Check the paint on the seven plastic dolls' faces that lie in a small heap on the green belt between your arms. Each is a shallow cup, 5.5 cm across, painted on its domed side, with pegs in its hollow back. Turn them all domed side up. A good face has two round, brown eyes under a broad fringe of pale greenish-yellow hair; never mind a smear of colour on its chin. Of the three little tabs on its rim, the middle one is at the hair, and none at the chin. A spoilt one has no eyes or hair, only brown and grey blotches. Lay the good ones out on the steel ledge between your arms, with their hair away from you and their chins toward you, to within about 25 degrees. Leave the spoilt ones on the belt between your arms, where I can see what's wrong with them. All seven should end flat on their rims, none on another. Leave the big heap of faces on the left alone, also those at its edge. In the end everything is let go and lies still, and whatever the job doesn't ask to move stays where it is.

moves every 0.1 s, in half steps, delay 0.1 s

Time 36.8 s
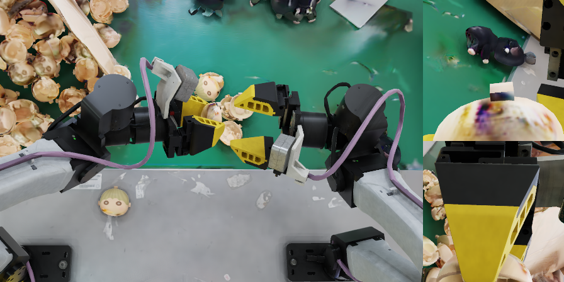C574 R514664301401506510501420560075 L509671306594527519531445423048

R506552521479526450500 L467570549514492559490
R508554516483522444500 L465578548511494562490
R511552513487518443500 L463582544509498563490
R512548510491512441500 L461580543507502564490
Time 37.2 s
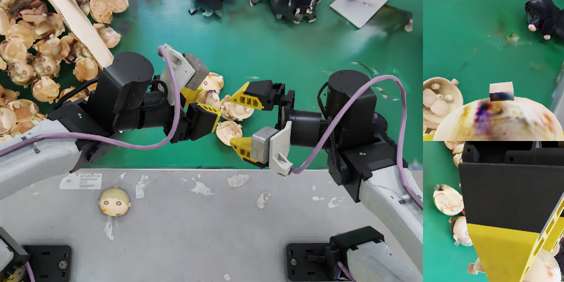C574 R514670304407530521492427568075 L507677314584547527547461421048

R512546510493508441500 L459576543504506562490
R512546510493504441500 L456572542504510562490
R514544510495500440500 L455572538502514561490
R516540509495496442500 L451570535500516562490
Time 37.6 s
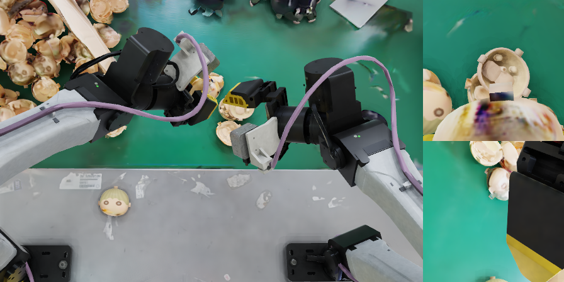C574 R514677306420556521474435572075 L504686324569567528554479419048

R517536511497492441500 L451570534497520561490
R516534509498488443500 L448568532495522560490
R514532510498486443500 L446566531492524559490
R515532507498482445500 L444564527488526558490
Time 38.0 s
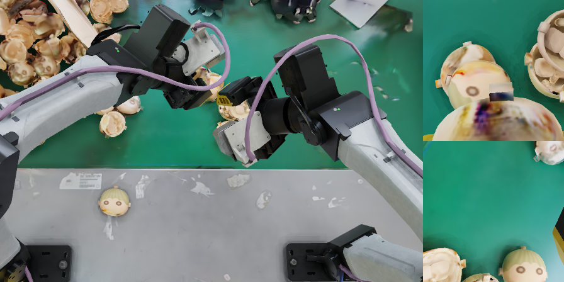C574 R514683308439577516454448572075 L501694333551582525551494414048

R515530507498480445500 L443562526486528559490
R517530506497478448500 L442560522483530558490
R517528506497476448500 L439560519481532556490
R517526506497476452500 L437556513477530553490
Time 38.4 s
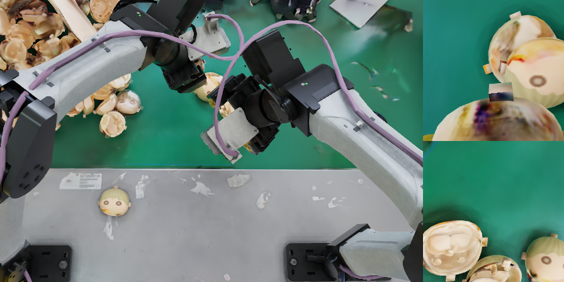C574 R515689310460591510435464567075 L498701342532593519541504409048

R517520504496478456500 L436550507477528547490
R516516503497480463500 L439542497477524541490
R515506499497486475500 L449530483480518531490
R514504497497486480500 L457526482480516527490
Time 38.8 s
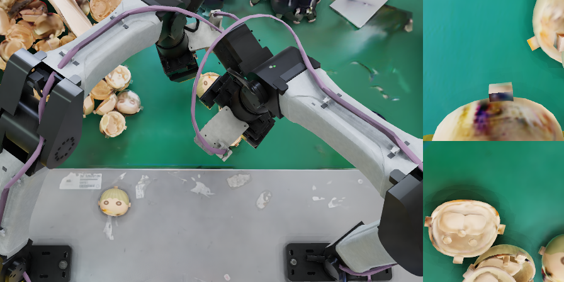C574 R515693312479598506423479560075 L493707349516598512529507405048

R511502496496488482500 L461524483481514522490
R506504498496488482500 L466524489481514522490
R506504498496488484500 L463526486480512520490
R507504497494488485500 L461524487480510520490
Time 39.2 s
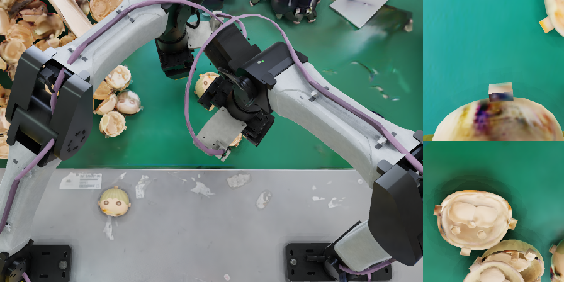C574 R516695312487599505419486557075 L491708350509599509523506403048

R507502497495488487500 L462522484480510520490
R506502498495488487500 L464522484482510520490
R505500496496490491500 L466520479483508517490
R504496494495494493500 L469518473483504513490
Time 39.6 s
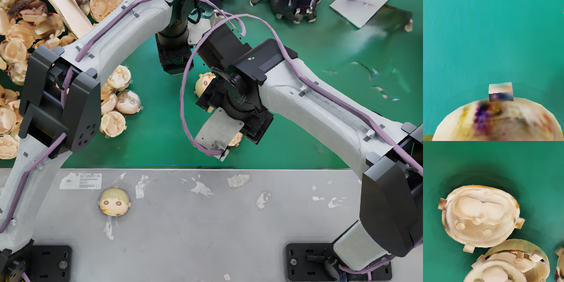C574 R516696313493600504416492554075 L490710353505600507518506402048

R504494494496496495500 L473512474485502510490
R502494495497496497500 L476510477486502508490
R502496495495496498500 L477510479486502508490
R502496495 L478512481488500507490
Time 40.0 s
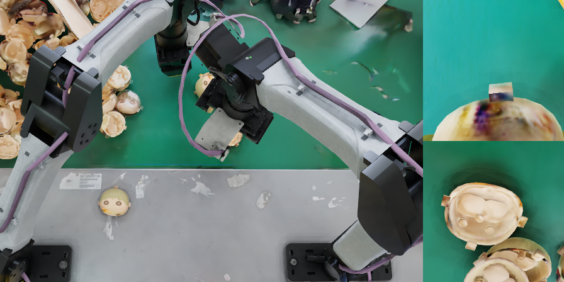C574 R517696313494600504415493553075 L489710352503600505517504401048

R500498496 L482512481489500506490
R500500496 L488510485491500505490
L493508488493500503490
L496508491
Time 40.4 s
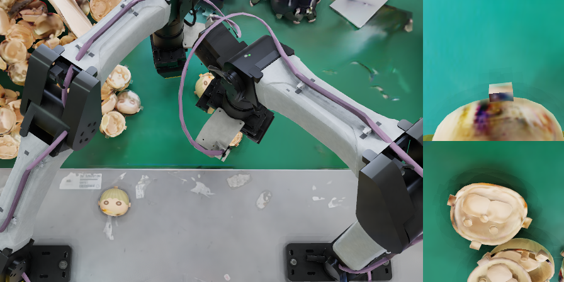C574 R517695312495600502414495551075 L486711350500600501517501401048

L500502496
L503498501
L503496501
L503496501
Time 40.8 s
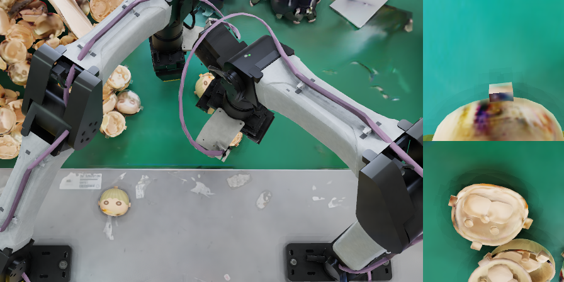C574 R517695312495600502414495551075 L486712349499600499517499401048

L503496501
L503496501
L503496501
L503496501
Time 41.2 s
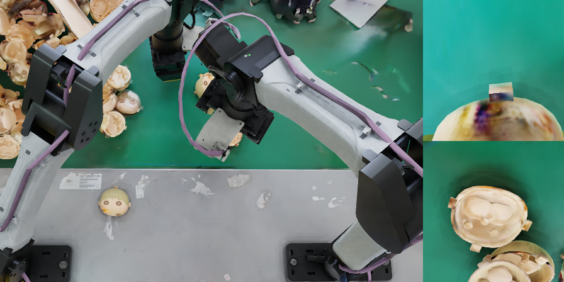C574 R517695312495600502414495551075 L486712349499600499517499401048

L501496502
hold
L501498502
L501496502
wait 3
R499524498509504490500 L501514502
R500550496518508480500 L500532500
R502572495525510471500 L500536500
R507582502532514465500 L501532502
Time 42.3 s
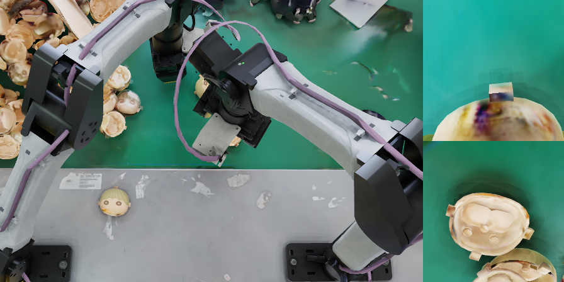C574 R516699310499600504414497551075 L486715349499600498517498401048

R510570520529514476500 L505520507
R511558530523512487500 L504518505
R513548534518510496500 L501512502
R511546530514506497500 L500508500
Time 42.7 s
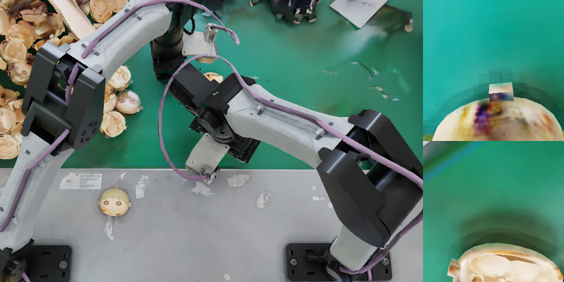C574 R516711309511599512415503553075 L486717350500600499517499401048

R511540524510504498500 L499502498501500502522
R514534520507504497500 L499500498501500502522
R511520517508504499500 L499484498501500502516
R509510514507502497500 L499468498
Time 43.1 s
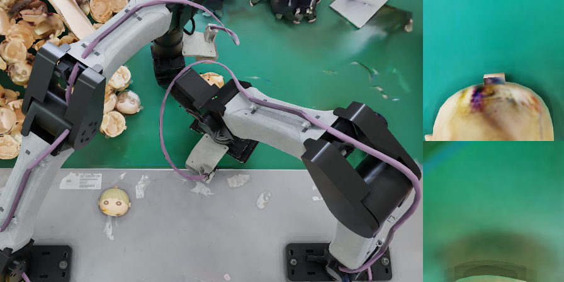C574 R517717311511598514416502554075 L486718350500600500517500401068

R511504511505502496500 L499450498
R512502508505502496500 L501434502
R513502506503502497500 L501444502
R513500506 L497462497
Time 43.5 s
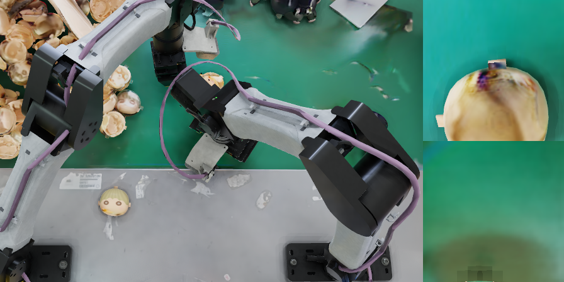C574 R517718312511598515416500555075 L487713350500600500517500401069

R512500504 L495482491
R508498503 L495486493
R504498500501500497464 L497486497
R503498501502500499464 L499486498
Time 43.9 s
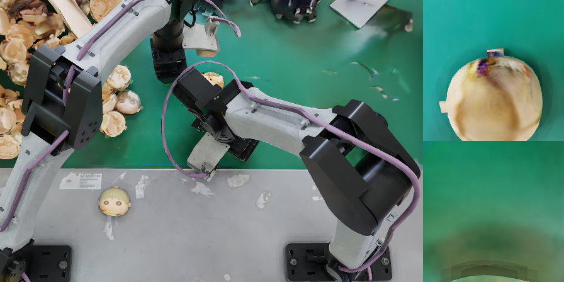C574 R518718313512598516417501555067 L486711350500600499517499401069

R500498500500500500481 L500486500
R499496498500500500489 L501486502
R499480498500500500489 L501488504
R499470496500500500489 L501490502
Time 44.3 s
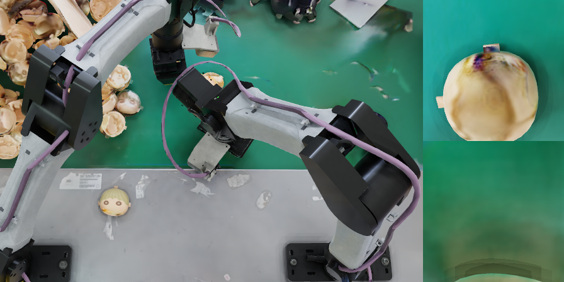C574 R518718313513598517417501556051 L486710349499600499517499401069

R497462497 L501492502
R494456500 L503494501
R491456499504504509490 L503494501
R494458496506506515490
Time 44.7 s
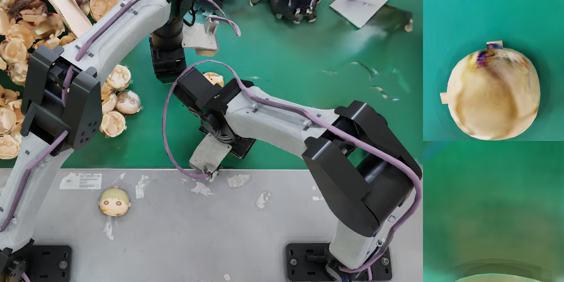C574 R519717312514598515417503555051 L486709350499600499517500401069

R496464491505510519490
R501472485503512520490
R497476486504514522490
R490480491503510520490
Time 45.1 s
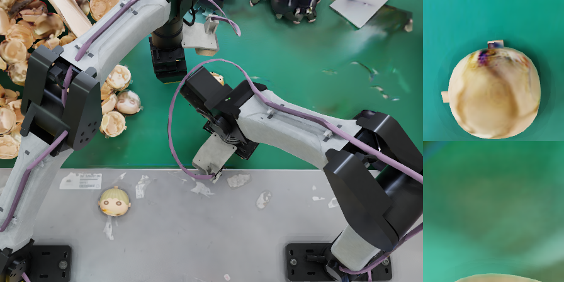C574 R521713311510598517419498558051 L486709350499600500517500401069

R486482497503508518490
R484486502503506514490
R485488501502504512490
R487488500502502510490
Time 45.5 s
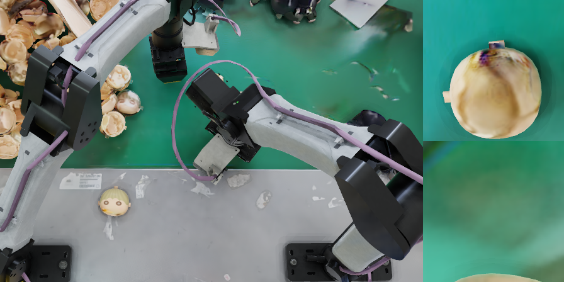C574 R521712310507598518421494560051 L486709350499600500517500401069

R487488500502502510490
R488488502501502508490
R492492501500502506490
R496496500
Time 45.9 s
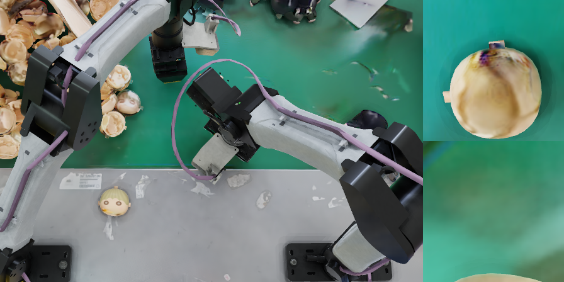C574 R520711310503598518421491561051 L486709350499600500517500401069

hold
hold
hold
hold
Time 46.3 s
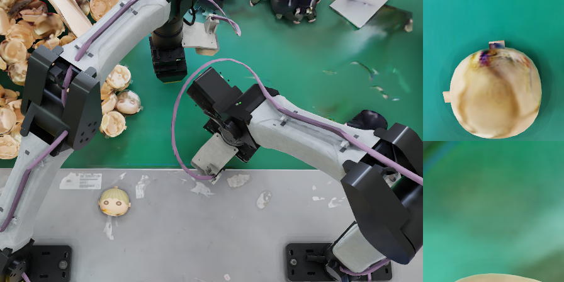C574 R519711309502598518422491561051 L486709350499600500517500401069

R498484501503508514490
R496470501506516528490
R494460500507522540490
R489458498506524545490
R483462496503524548490
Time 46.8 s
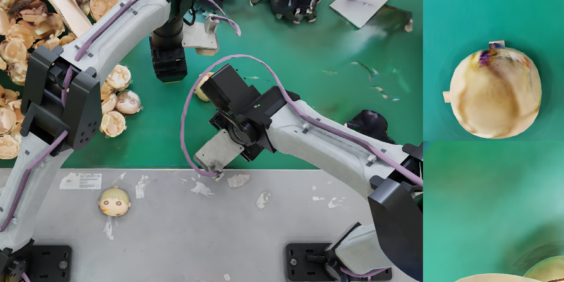C574 R520705310491597522429478567051 L486709350499600500517500401069

R481466494501522549490
R479466495502520551490 L516486479501492487507
R478462498503520552490 L533472458505484473507
R478474500502514540490 L532472460505484473500
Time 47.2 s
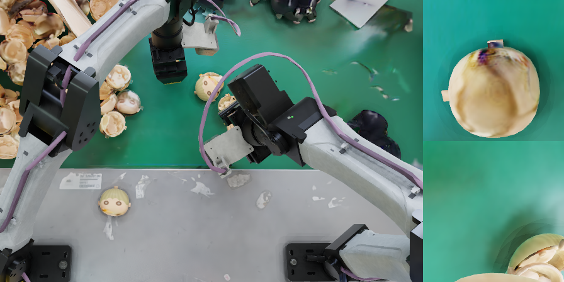C574 R520699309472592526445462574051 L485708348500600500518500402073

R477470500503512542490 L550462462509480462500
R475468501504512544490 L561466462511478455500
R481476501503508535490 L545488466504482464500
R478466504505508541490 L548480463504482460500
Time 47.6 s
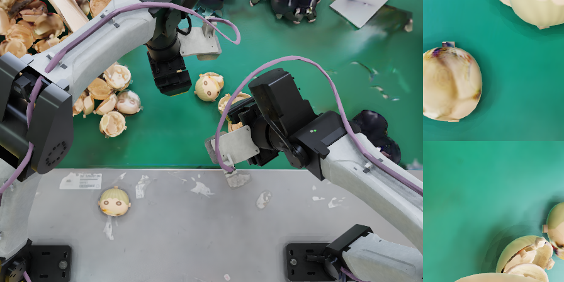C574 R519695308457585531460451578051 L489701339514599504527500404075

R474460505505508547490 L553470465506480453500
R477456502505508554490 L546464446502478448500
R474448504507506557490 L550448445503478441500
R472442504508504561490 L550438451504480437500
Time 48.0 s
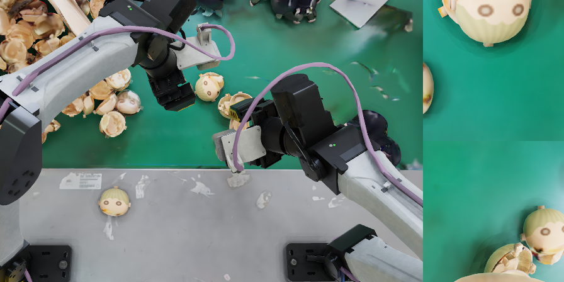C574 R518690308443574535476443579051 L492695331532595508536495407075

R469440503509502563490 L546438453501482435500
R471438502511498562490 L539440455499486436500
R471432502511494564490 L534440453498488437500
R472430504513490563490 L527436453495494436500
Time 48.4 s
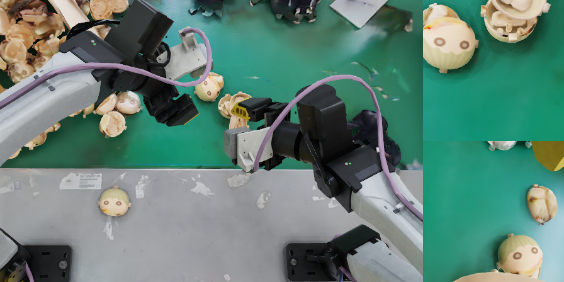C574 R517684307427555540495438578051 L495685321555582514543486411075

R473426502518486564490 L524432455494496434500
R472422500521480562490 L517428455494502434500
R476420498523478560490 L509428460493504436500
R478432500521480543490 L509446478496506450500
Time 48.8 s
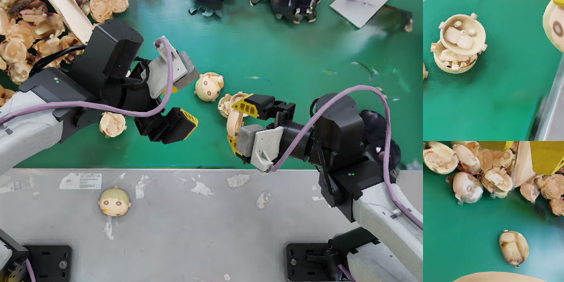C574 R515678307413531539512436576051 L495675312576564514539472413075

R482436496520480537490 L507450480496510456500
R485440495521480533490 L506458481496512461500
R490452495519480529490 L500464478495512465500
R491460493516482526490 L499466481497510469500
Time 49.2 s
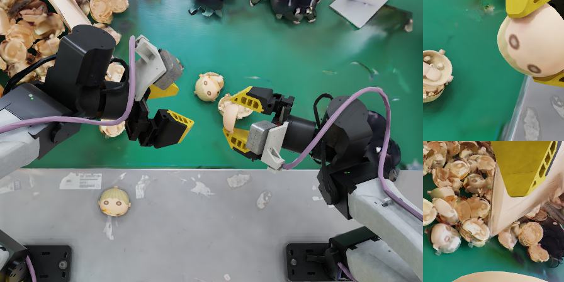C574 R513671308407512534518434573051 L495667308587548511531463413075

R492452490523476528490 L504458483497516463500
R491444488528468530490 L505450485496522455500
R494454489526474522490 L505462490497520463500
R495458487523482515490 L505476492499516475500
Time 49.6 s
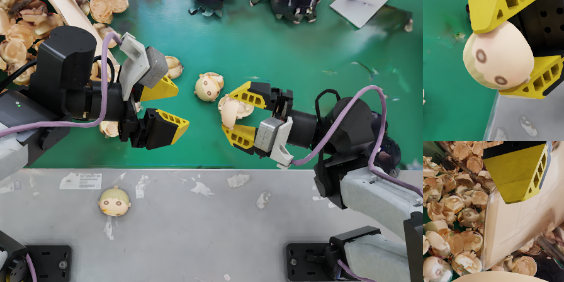C574 R512668308403500524518433572051 L494660306594534505521456413075

R496458489521490511490 L508488493503512484500
R498470494515496507490 L506500498503508490500
R498480501510498505490 L503506501502504493500
R499488503506500504490 L503510501500504496500
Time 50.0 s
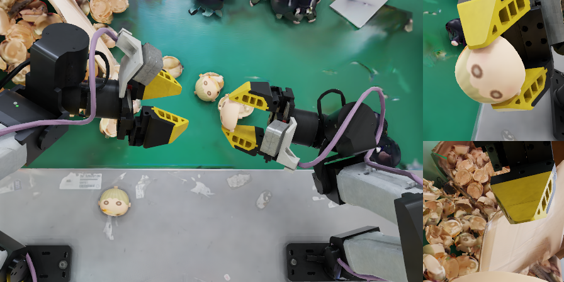C574 R511664306402494517517429568051 L495657305596527501514454412075

R498492505 L501510502
R498496507 L501508504
R498500507 L501508504
L501508504
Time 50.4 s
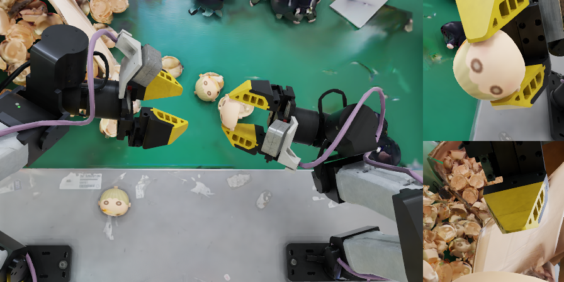C574 R511662306402492517518428567051 L495657304597525500511455412075

L501504502
hold
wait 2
L527508505497500499500
L557514509496500495500
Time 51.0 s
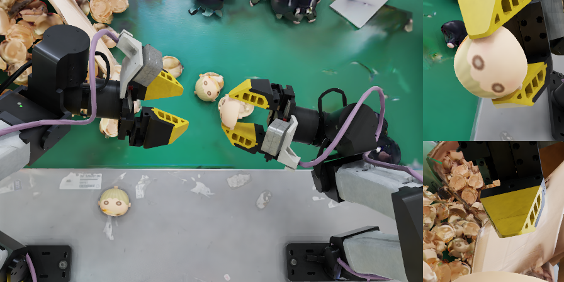C574 R511662306402491517518428567051 L495658305597525500511454412075

L555512509
L566508509498496494500
L572498516501494491500
L560494518503494492500
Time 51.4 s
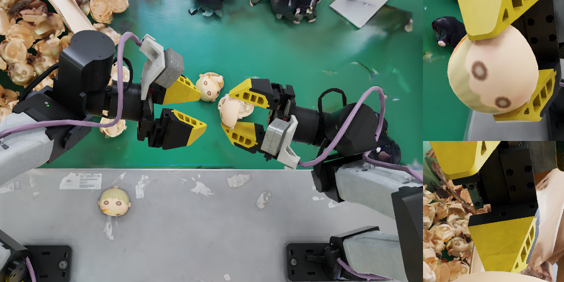C574 R511662306402491517518428567051 L503662305597524497509450414075

L559492514504494494500
L554476518508492493500
L552470519512492491500
L546476515510494492500
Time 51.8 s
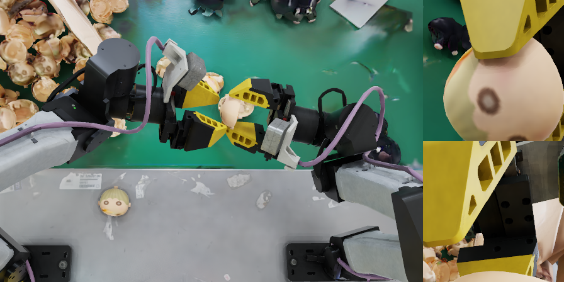C574 R511662306402491518518428567051 L511665305597523496510448415075

L531480514507494495500
L522478513507494495500
L517476511507496495500
L514476510507496495500
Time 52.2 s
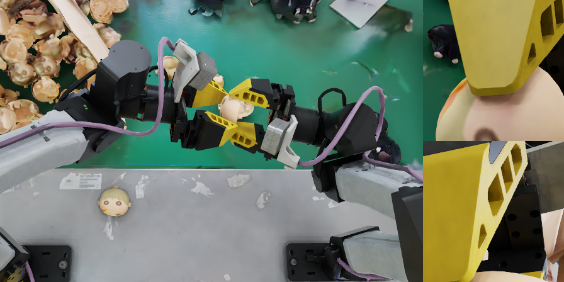C574 R511662306402492518518428567051 L514666306597523498510448415075

L514478508507498497500
L512478508507498497500
L509482507506498498492
L503494503504498499492
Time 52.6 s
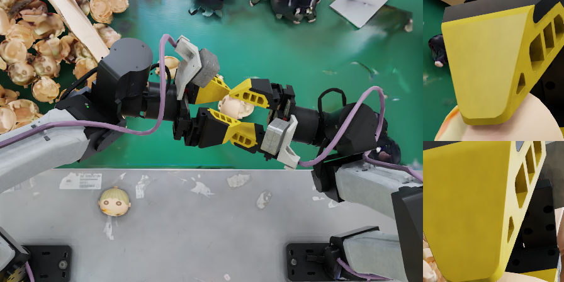C574 R511662306402492518518428567051 L516663307598521499510450414074

L503502501502498499467
L502502499500500500471
L500504500500500500485
L500504500500500500491
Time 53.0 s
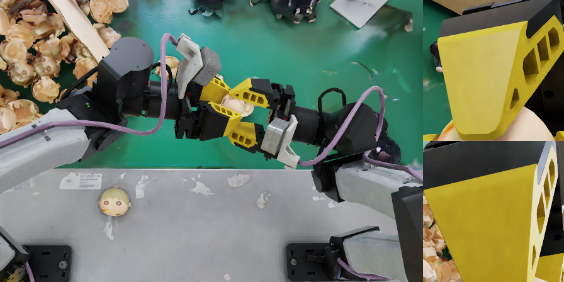C574 R511662307402492518518428567051 L516662307598521500510451414049

R505500496502500499519 L492506497507508512491
R509500496502500499519 L484510491515518524492
R527502492502500499514 L470520482522526535490
R544504488 L459530466521532539490
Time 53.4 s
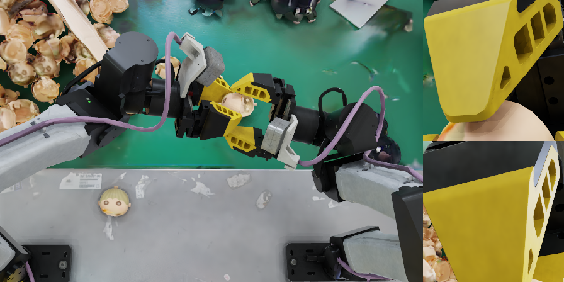C574 R512662307402492519519428567069 L516662307597526498510456411048

R540510487489504498507 L444546453519534544490
R525514486475510497507 L436550443519534544490
R510518492465516492500 L434548439519536544490
R505530502455522489500 L434542439521536543490
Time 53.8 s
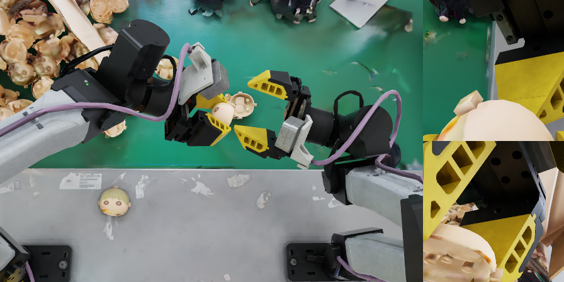C574 R518662308403493524522430568075 L511669303588546488504468405048

R503548514449528483500 L435538441523534543490
R501558519445528478500 L437538440524534542490
R502554523448528470500 L436542439523534543490
R504550522453526466500 L439540440523536543490
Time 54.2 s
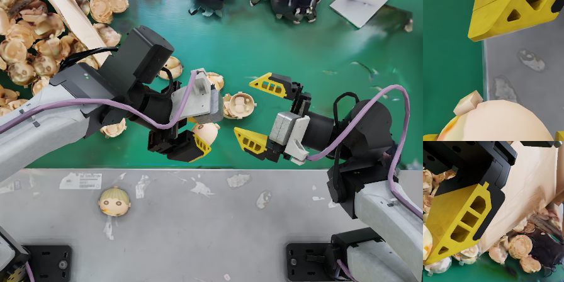C574 R518665309407505536527444578075 L504676297575564483495479402048

R503552518455524461500 L439536446524534540490
R505558513457522459500 L440534448524534540490
R505556509460520455500 L440538450523532543490
R507552508463518454500 L439538450523532543490
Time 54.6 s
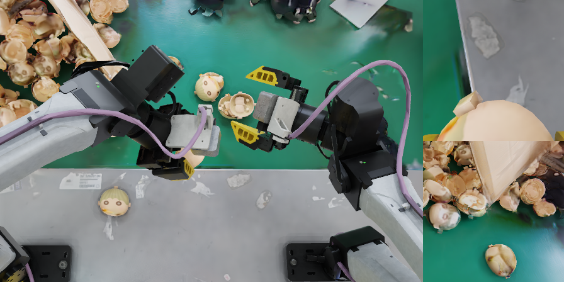C574 R518669313415529544529455585075 L498683290557580481482490402048

R507550506465514453500 L439540452523532543490
R508550505466512451500 L436542456523530543490
R510548505470510449500 L436550456521530545490
R510542503472508449500 L432556455520528548490
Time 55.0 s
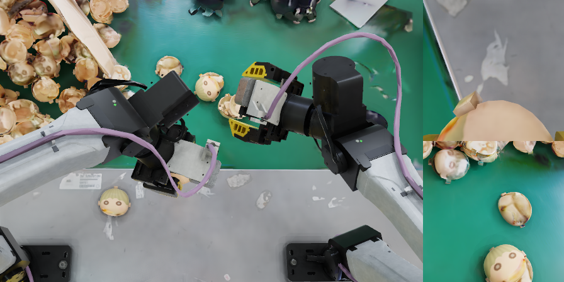C574 R518675316428554543526463589075 L494689285539591485467499406048

R511540502474504448500 L433560459518528549490
R511538502476502447500 L433564463519526551490
R513536501478498448500 L438570472519526551490
R512534498480496454500 L442568477516522547490
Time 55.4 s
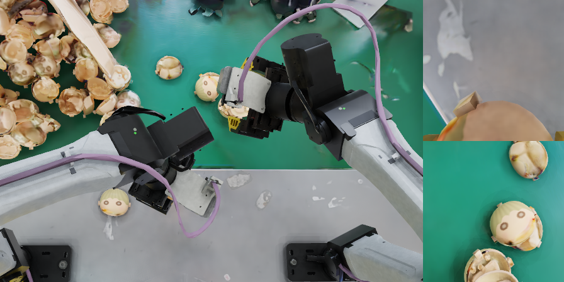C574 R518680319445575537520469593075 L490697280520598494452504412048

R512526493483496461500 L447556484513518540490
R510522492487494466500 L456544491507510529490
R508516493489494470500 L463536493501504521490
R504514494490492474500 L467532493499502513490
